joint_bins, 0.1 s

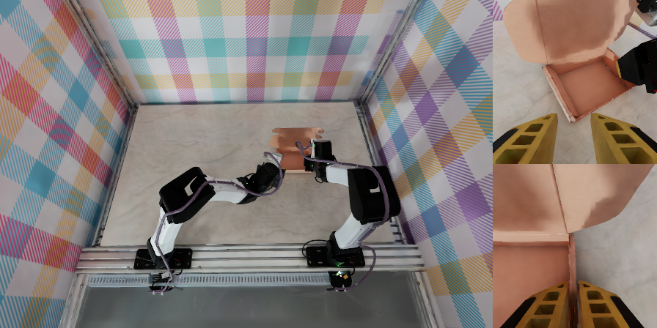R joints 6 96 40 7 4 5, 391 -276 33, 65 -1 -76, -1 -100 0, 6. L joints -58 118 64 23 -22 -20, 335 -118 75, 73 -48 -49, -49 -86 11, 32. Camera -162 0 963, 50 0 -86, -1 -100 -1

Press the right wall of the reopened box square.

128 128 128 128 128 128 8 125 130 135 119 128 125 75
